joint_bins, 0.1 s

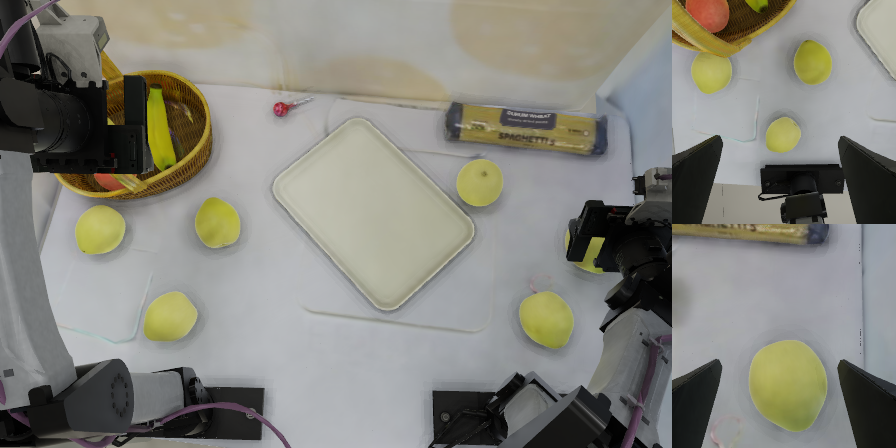R joints -44 66 29 -2 -36 -25, 270 -374 106, 86 -2 -52, -4 -100 -2, 87. L joints 11 87 110 -87 6 11, 278 273 312, 45 -2 -89, -2 -100 1, 87. Camera -2 -22 885, 33 5 -94, 2 -100 -5

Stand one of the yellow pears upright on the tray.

126 129 124 132 126 126 255 128 128 128 128 128 128 255
